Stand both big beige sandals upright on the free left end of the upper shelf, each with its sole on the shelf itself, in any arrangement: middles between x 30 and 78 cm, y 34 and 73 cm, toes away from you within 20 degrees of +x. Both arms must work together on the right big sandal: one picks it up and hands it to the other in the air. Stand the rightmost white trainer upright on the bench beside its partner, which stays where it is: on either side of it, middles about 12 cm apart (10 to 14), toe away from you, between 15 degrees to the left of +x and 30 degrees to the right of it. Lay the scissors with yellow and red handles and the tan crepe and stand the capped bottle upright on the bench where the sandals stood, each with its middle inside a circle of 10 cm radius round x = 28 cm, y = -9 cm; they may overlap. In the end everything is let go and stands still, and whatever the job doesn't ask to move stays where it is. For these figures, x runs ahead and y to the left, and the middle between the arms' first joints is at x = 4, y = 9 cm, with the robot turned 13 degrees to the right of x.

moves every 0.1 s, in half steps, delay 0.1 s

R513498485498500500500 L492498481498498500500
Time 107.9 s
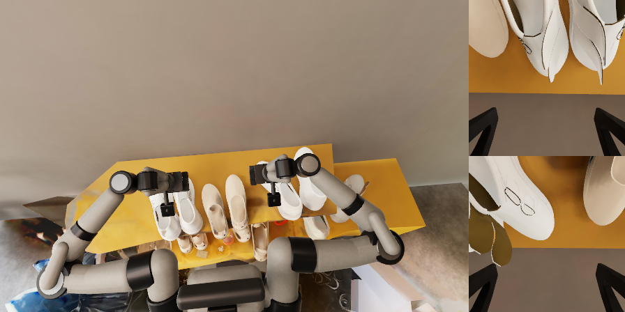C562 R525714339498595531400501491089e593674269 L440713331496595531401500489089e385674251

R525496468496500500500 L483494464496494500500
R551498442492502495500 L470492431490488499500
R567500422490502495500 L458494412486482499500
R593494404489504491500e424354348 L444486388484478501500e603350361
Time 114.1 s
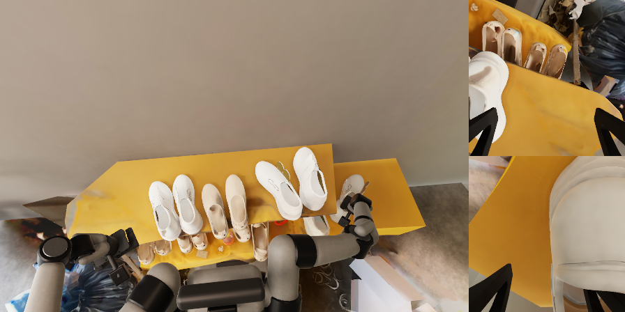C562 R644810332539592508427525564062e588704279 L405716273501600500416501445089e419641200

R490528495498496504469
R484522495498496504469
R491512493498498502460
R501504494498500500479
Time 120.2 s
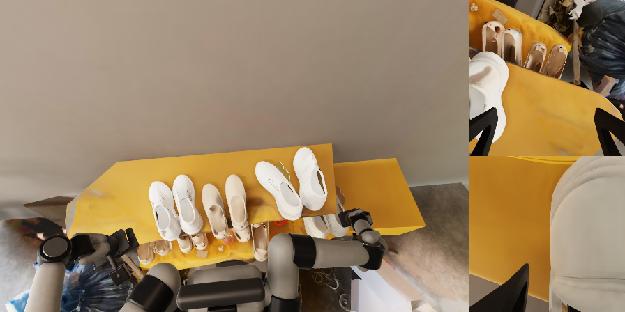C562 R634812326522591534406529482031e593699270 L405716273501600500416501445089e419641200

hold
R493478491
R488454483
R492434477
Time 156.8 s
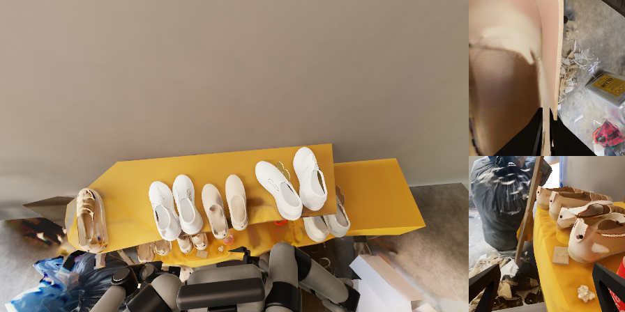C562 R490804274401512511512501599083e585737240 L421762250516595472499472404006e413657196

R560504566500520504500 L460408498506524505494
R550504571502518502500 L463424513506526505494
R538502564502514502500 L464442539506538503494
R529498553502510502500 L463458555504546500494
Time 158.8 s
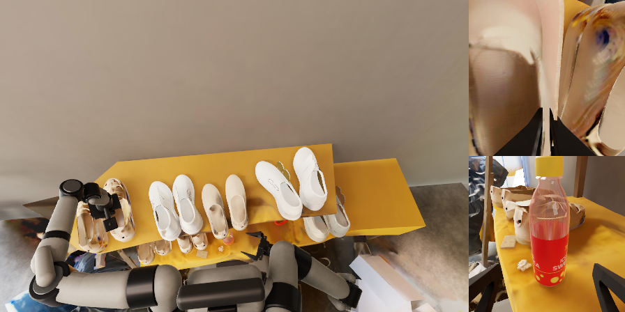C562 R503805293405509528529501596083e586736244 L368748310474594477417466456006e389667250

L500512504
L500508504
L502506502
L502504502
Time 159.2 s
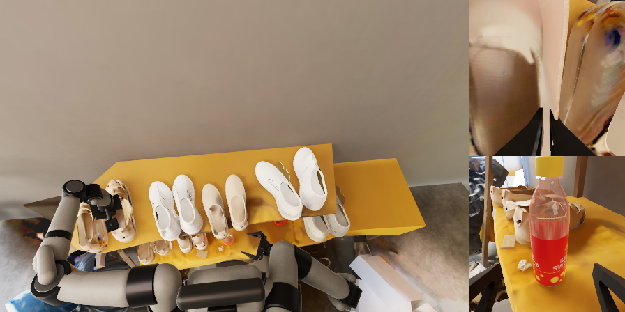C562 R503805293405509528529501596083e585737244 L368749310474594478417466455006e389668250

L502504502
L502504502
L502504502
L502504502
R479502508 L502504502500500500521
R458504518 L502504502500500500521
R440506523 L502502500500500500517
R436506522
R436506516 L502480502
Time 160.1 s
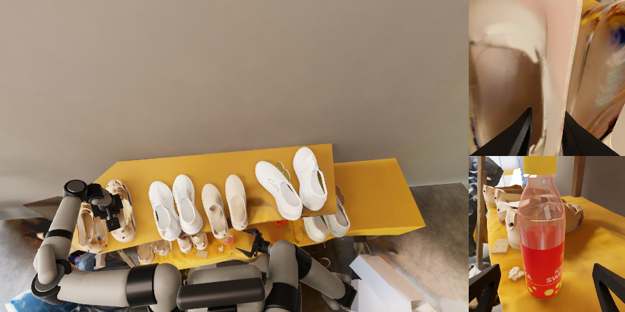C562 R496807297405510529530501595083e582740243 L368750311474594478417467455026e389668250

R439504512 L509460507
R453504508 L517436512
R465502507 L517426512504502498500
R480502500 L515434493508504497500
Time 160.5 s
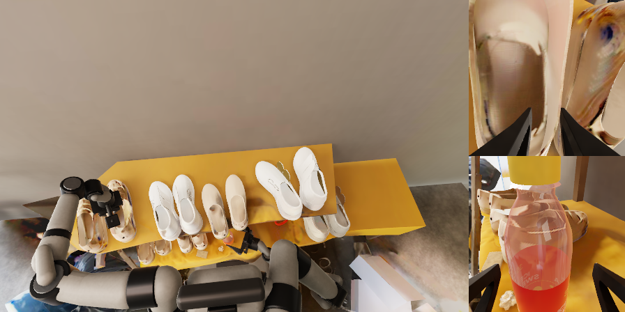C562 R485807301405509529530501595083e577745243 L371740313474594479417467455026e390665248

R490502497 L513444473511504495500
R497504494500498496460 L510450439517504493500
R497504494500498496460 L507448420523504490500
R499504494500498498460 L498448413525504494500
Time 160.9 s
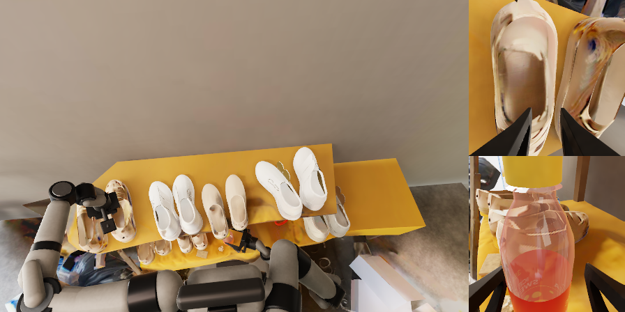C562 R484808301405510529529501596053e576746243 L376731304480598491413478455026e393659235

R500504496500500498460 L498450417523502494500
R498500498500500498460 L502460432517502493500
R498502498500500500460 L501466446514502495500
R500504496 L503478462510502497500
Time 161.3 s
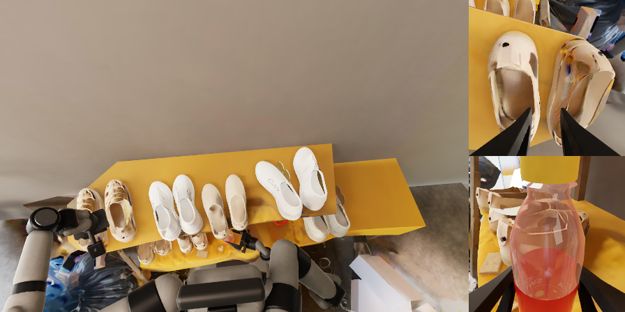C562 R484808301405510529529501596052e576746243 L375724292483599504412487453026e398653218

L503482472506502499500
L501490486
L503496492
L501500494
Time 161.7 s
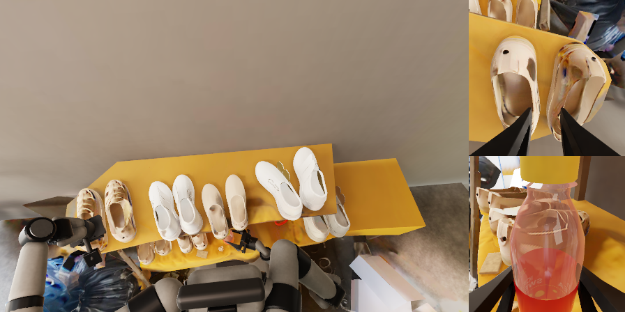C562 R484808301405510529529500596052e576746243 L376721288484598508412490454026e401653212

L501498494
L501498494
L500498496
hold
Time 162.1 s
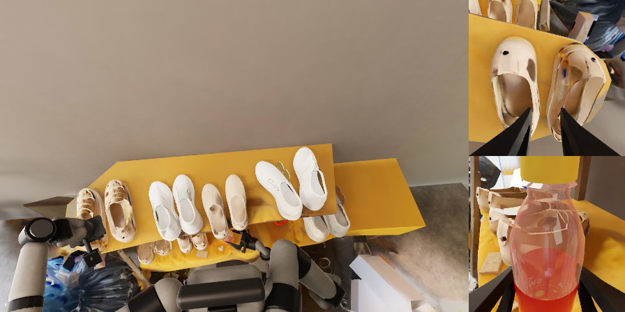C562 R484808301405510529529500596052e576746243 L376721288484598508412490454026e401653212

hold
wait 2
R504486504
R505470509
R518480524498506500490
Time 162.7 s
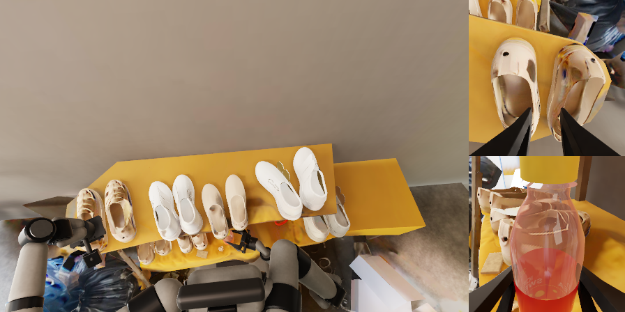C562 R484805300404510528528500596052e577745244 L376721288485599508412490454026e401653212

R530494547498512500490
R544502566500516500490
R555504583500518500490
R551500581500516500490
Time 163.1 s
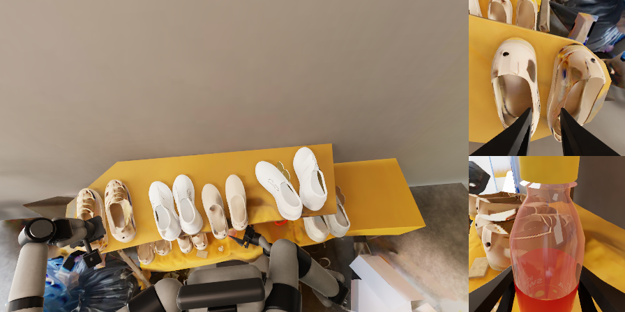C562 R490805309407510535535501594052e579744246 L376721288485599508412490454026e401653212

R540494572500514500490
R533496557500512500490
R527500551500510500490
R515510530
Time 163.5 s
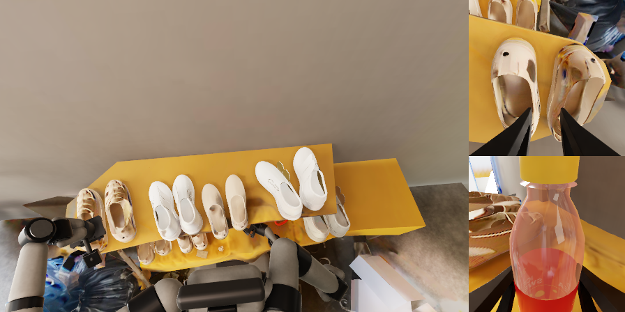C562 R498804321410510543543501590052e579744249 L376721288485599508412490454026e401653212

R509520515
R501512506
R499500506
R501500506
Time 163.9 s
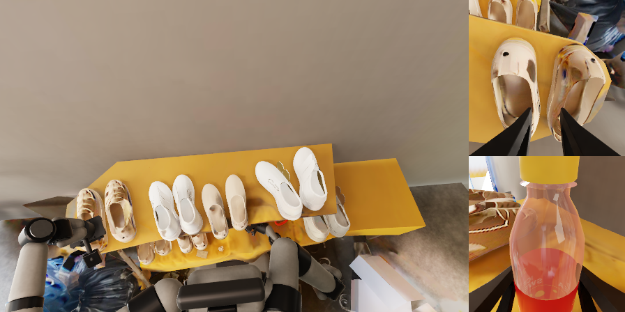C562 R499807323411510544544501590052e577746249 L376721288485599508412490454026e401653212

R503500506
R503498506
R504498504
R502500502
hold
R502500502
hold
R502500502500500498528
R502500502500500500528
R502502500498500500524
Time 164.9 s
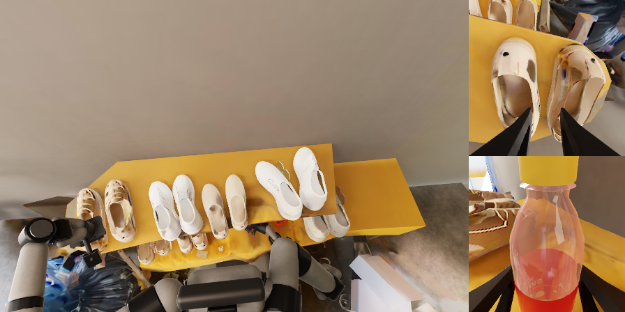C562 R499807324411510544544501590063e577746249 L376721288485599508412490454026e401653212

R500500500498500500506
R498502498
hold
hold
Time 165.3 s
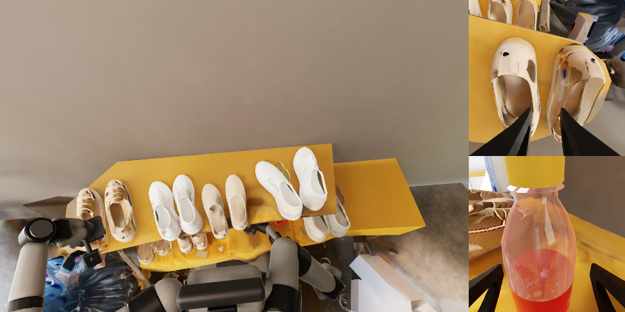C562 R499807324411510544545501589078e577745249 L376721288485599508412490454026e401653212

R515498491
R534496483
R549494472
R553496465
R534504455499498494500
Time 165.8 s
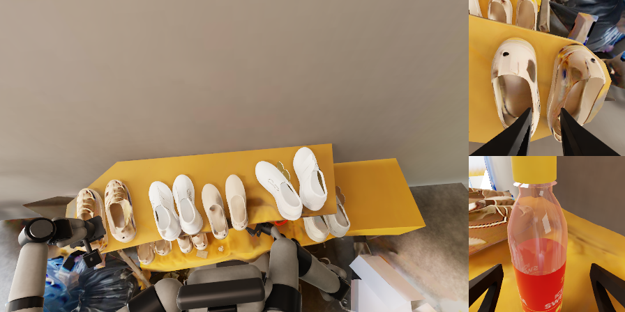C562 R507806322411511545545501589078e581742249 L376721288485599508412490454026e401653212

R515510447497498488500
R490518433496494480500
R477528418492492473500
R451530417491488471479
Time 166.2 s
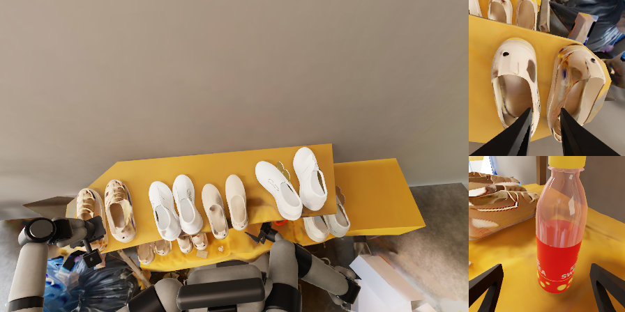C562 R509808312412521543543497590078e586736247 L376721288485599508412490454026e401653212

R433530426493484469479
R409526439493480467489
R393526444491478465500
R386518453491478467500
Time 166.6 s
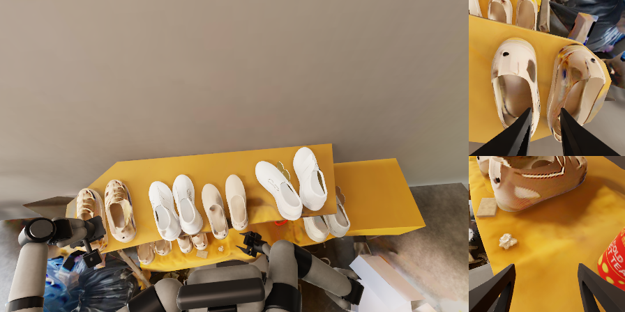C562 R492817294417549527528496596056e585736245 L376721288485599508412490454026e401653212

R385514461493480469500
R399512467492482473500
R408508471492484477500
R427504483494488481500
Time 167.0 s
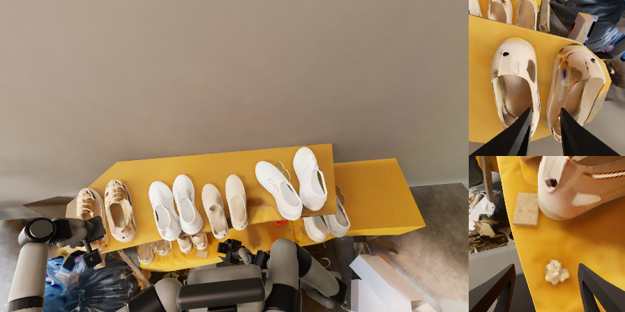C562 R474821285426566512515499599056e577744245 L376721288485599508412490454026e401653212

R437502486495492486500
R457502492497494490500
R471504491497494492500
R486502501
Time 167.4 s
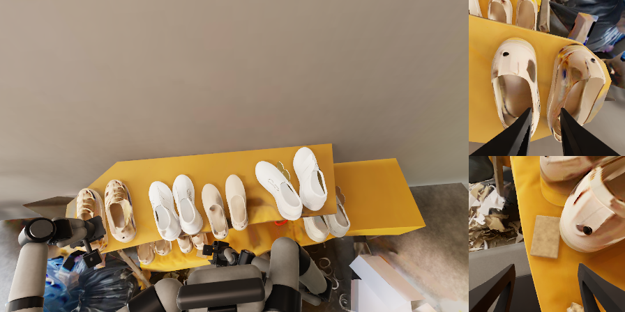C562 R462821282432573505509501600056e568751247 L376721288485599508412490454026e401653212

R494500501
hold
hold
hold
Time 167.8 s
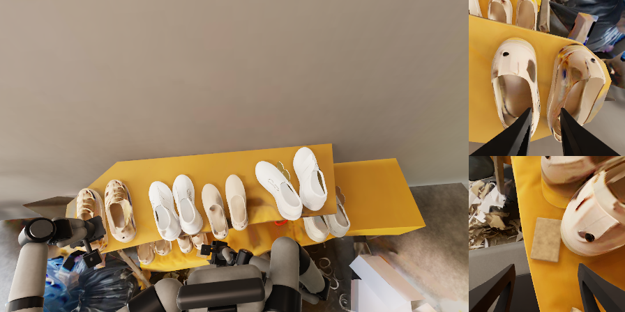C562 R461822282433574505509501600056e567751248 L376721288485599508412490454026e401653212

R495502484502490500500
R493502469502480500500
R491500463500474502500
R493500467502474500500
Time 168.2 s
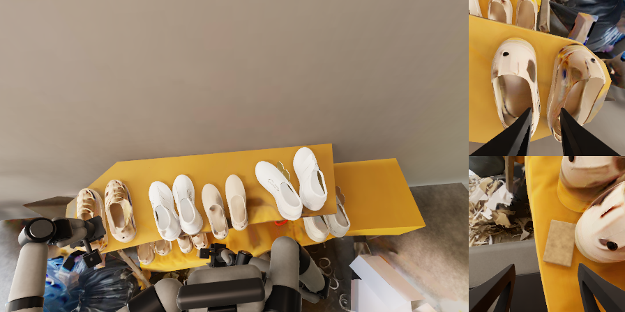C562 R460822277433574499499501600056e567751249 L376721288485599508412490454026e401653212

R498502476502480500500
R496500480500486500500
R499502492500494500500
hold
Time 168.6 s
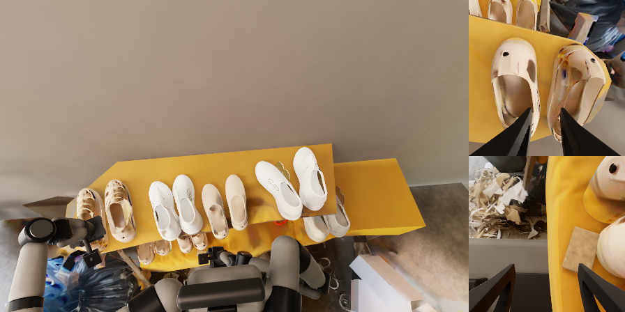C562 R459822273433574491487501599056e568750252 L376721288485599508412490454026e401653212

hold
hold
hold
R501498514501508506500
R501498528501516514500
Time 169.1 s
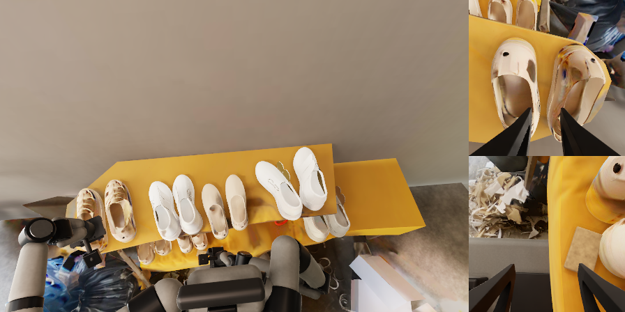C562 R459822273433573491487500599056e568750252 L376721288485599508412490454026e401653212

R505500535499520516500
R507502529497520514500
R504502518497516512500
R503502514497512510500
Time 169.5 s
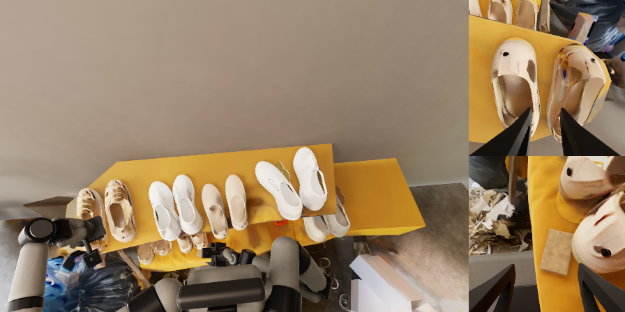C562 R459821281424565501500500600056e568750249 L376721288485599508412490454026e401653212

R502502504498508504500
hold
hold
hold
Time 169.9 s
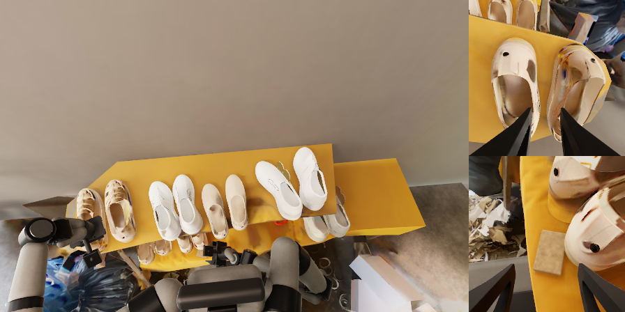C562 R459821281423564502503500600056e569750248 L376721288485599508412490454026e401653212

hold
R503500486501492494500
R505502472501484488500
R505502464501480484500
R504496474501480484500
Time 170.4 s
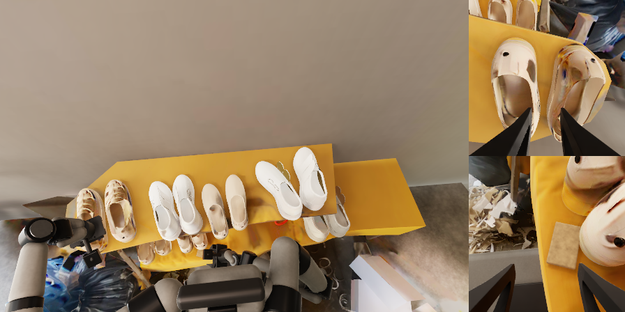C562 R461823276428570496496501600056e569750249 L376721288485599508412490454026e401653212

R504496482503484488500
R503498490503488492500
R500498496502494496500
R498496502
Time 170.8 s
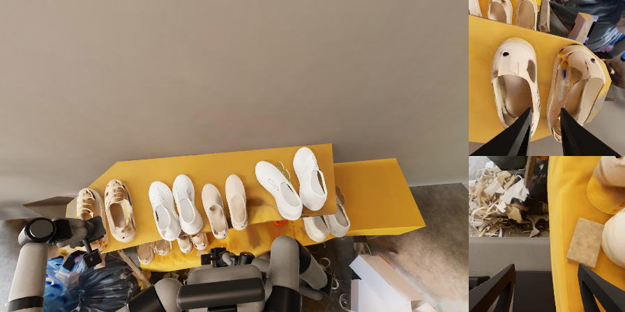C562 R462823272433574490488502599056e569749251 L376721288485599508412490454026e401653212

R497496506
R498498504
R498498504
R500498504
R498496504
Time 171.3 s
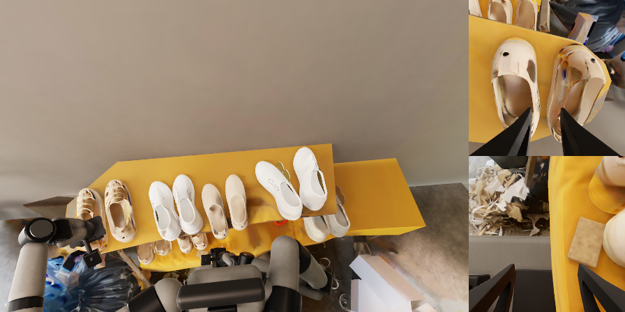C562 R462823272434574491487501599056e569749251 L376721288485599508412490454026e401653212

R498498502
hold
hold
hold
R493506515499510506490
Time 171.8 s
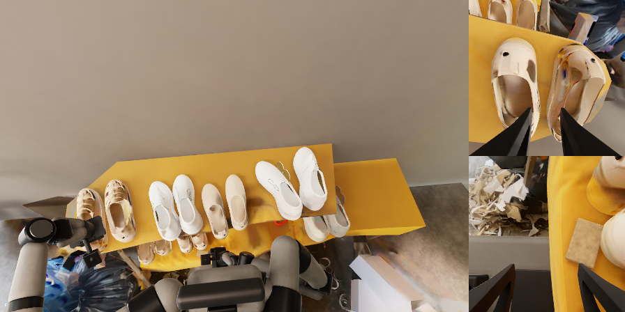C562 R462823272434574491487501599056e569749251 L376721288485599508412490454026e401653212

R487512529499522512490
R483516535497530516494
R484522523495530516500
R484516517495524514500
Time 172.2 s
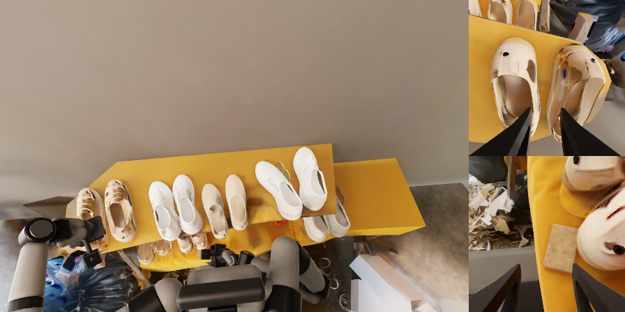C562 R458825280426567503504500600046e566752247 L376721288485599508412490454026e401653212

R487510513497518512500
R493506505497510506500
R498504500
hold
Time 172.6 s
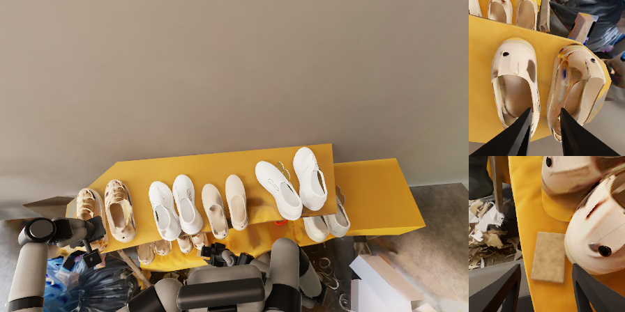C562 R456826281423564508511501599046e564754244 L376721288485599508412490454026e401653212

hold
hold
R502502498
R502502498
hold
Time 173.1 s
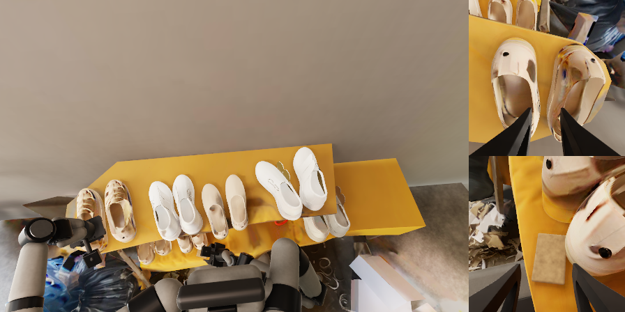C562 R456825281423564508512502599046e564754244 L376721288485599508412490454026e401653212

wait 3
R500506500
R498510500
R498512500
R494508501
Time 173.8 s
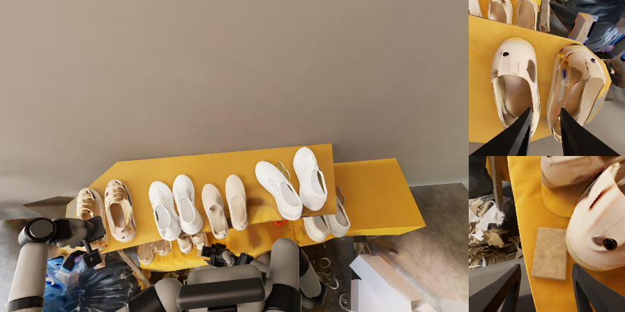C562 R457828281424565508512503599046e563754244 L376721288485599508412490454026e401653212

R494508501
R496504502
R496502500
R496504502
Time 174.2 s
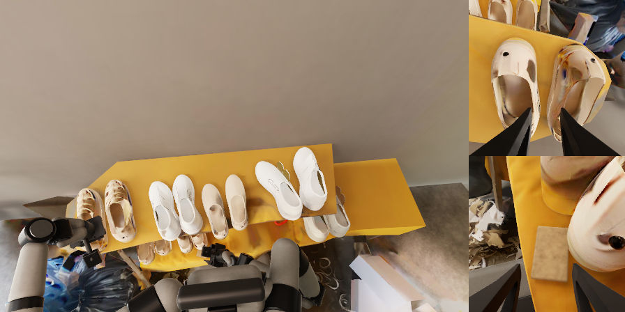C562 R457829281424564508513503599046e562755244 L376721288485599508412490454026e401653212

R496506500
R498504500
R498504500
R498504502
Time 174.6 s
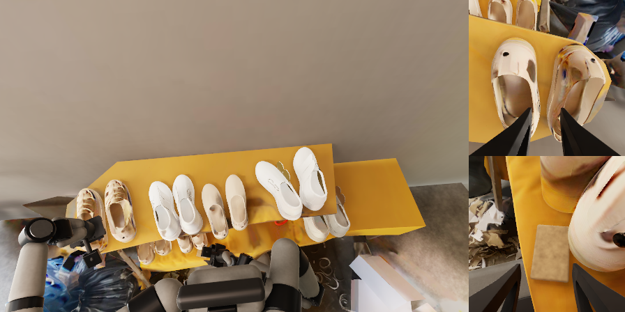C562 R456830281424564508513503599046e562755244 L376721288485599508412490454026e401653212

R498506502
R498508500
R500500500500500500500
R500500500
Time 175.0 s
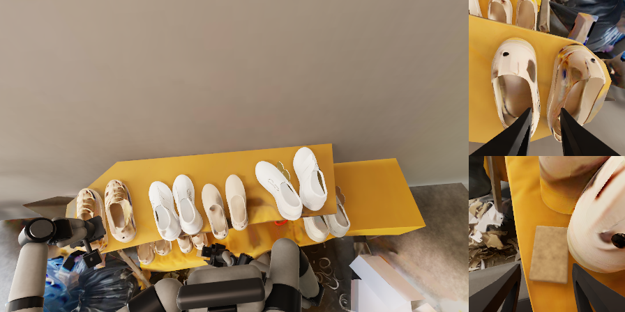C562 R456830281423563508513503599046e562755244 L376721288485599508412490454026e401653212

hold
hold
R500498498500500500489
R500498500500500500489
R500500498500500500483
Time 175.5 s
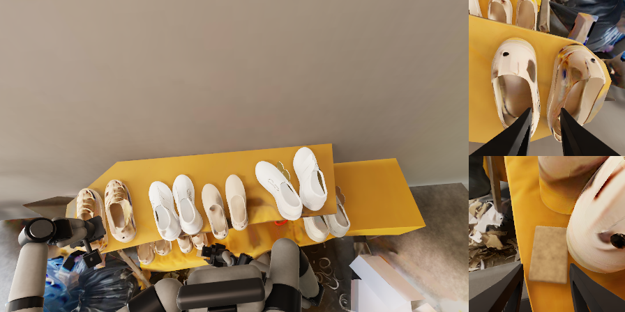C562 R456830282423563509513503599034e562755244 L376721288485599508412490454026e401653212

R498498498500498500489
R498498500500500500492
R500500502500500500495
R502500500500500500495
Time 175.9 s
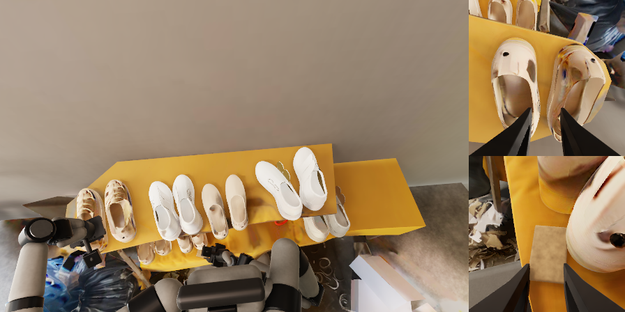C562 R456830282423564509513503599029e562755244 L376721288485599508412490454026e401653212

R500500500500500500495
R500500500500500500505
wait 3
R509490495
R517480490
R527468488
R529456491
R546462498500506500500
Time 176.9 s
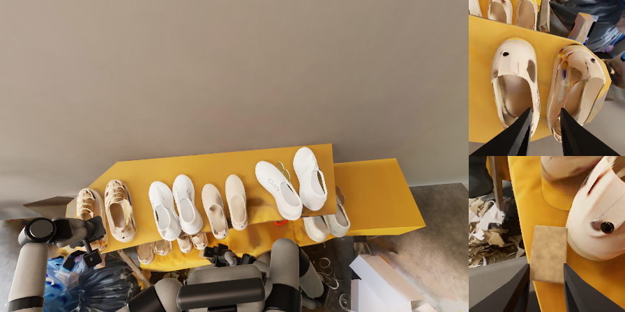C562 R460826280424564509513503599029e567752243 L376721288485599508412490454026e401653212

R566472502502510500500
R589486512500516500500
R602492527500522500500
R609500540502524500500
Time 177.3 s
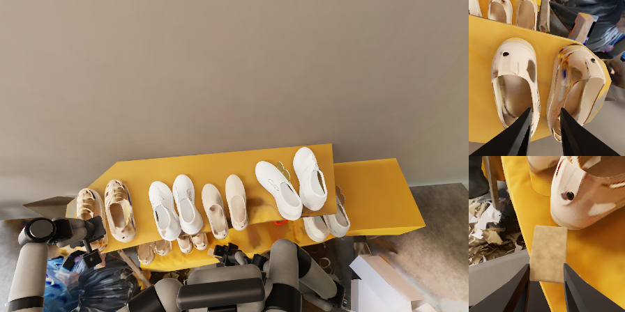C562 R474820283424563516523503597029e577744243 L376721288485599508412490454026e401653212

R609506542500524500500
R603516542500524498500
R591520538500522498500
R574520529498518500500
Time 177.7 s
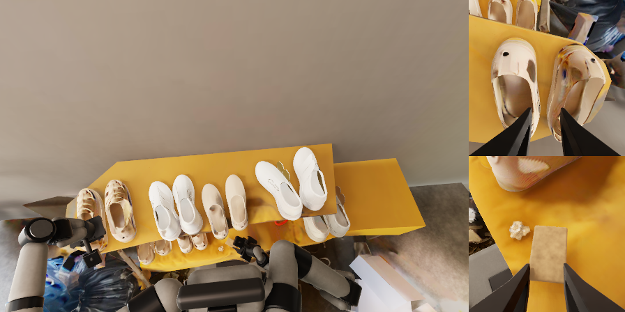C562 R495821293428563530540502592029e586735245 L376721288485599508412490454026e401653212

R568520524498516498500
R546522520500512498500
R533526515502508498500
R514524505
